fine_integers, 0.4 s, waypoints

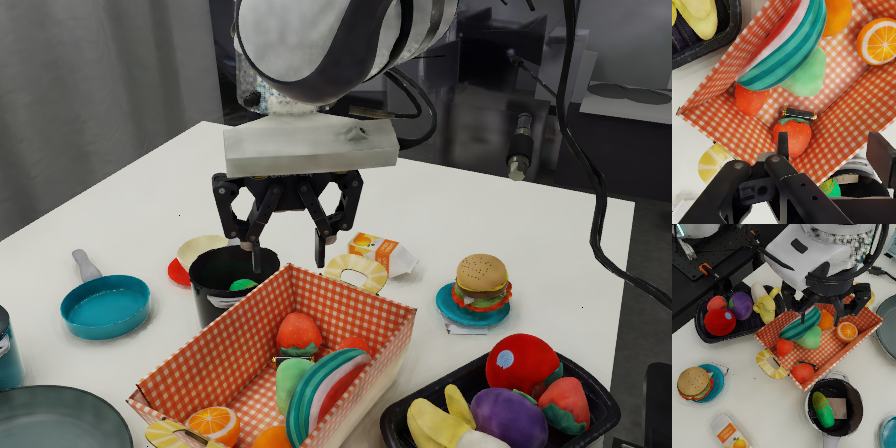R 562 -99 187, 3 1 -100, 82 57 3, 60. Camera 298 379 556, 35 -78 -52, -91 -40 0
56162,-9938,18688,14444,27643,421,5999

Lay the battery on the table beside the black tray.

58106,-13349,7977,17331,26256,45,6001
